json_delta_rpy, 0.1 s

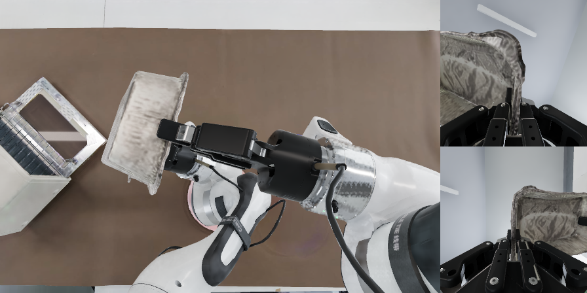R 502 53 565, 26 96 13, -1 13 -99, 10. L 523 169 401, 17 58 80, 28 75 -60, 7. Camera 451 -3 874, 11 1 -99, 0 -100 0

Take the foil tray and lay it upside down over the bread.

{"right": {"position": {"x": -0.3, "y": 0.2, "z": 0.1}}}
